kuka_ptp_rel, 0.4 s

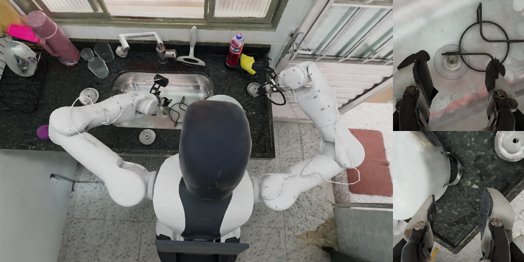R joints 16 -27 11 -99 15 8 87, 437 -244 179, 18 35 -92, 53 -82 -21, 51. L joints 147 38 -130 -112 -21 22 -18, 471 215 -1, 51 -23 -83, -40 -92 1, 61. Camera -34 24 1074, 29 1 -96, 4 -100 0

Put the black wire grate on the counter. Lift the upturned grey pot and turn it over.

R: PTP_REL {A1 15.12, A2 -18.14, A3 -30.61, A4 15.06, A5 21.07, A6 -10.25, A7 -0.09}
R: GRIP(30.0)
L: PTP_REL {A1 13.89, A2 17.52, A3 -6.32, A4 16.93, A5 -5.97, A6 0.73, A7 -0.21}
L: GRIP(42.1)
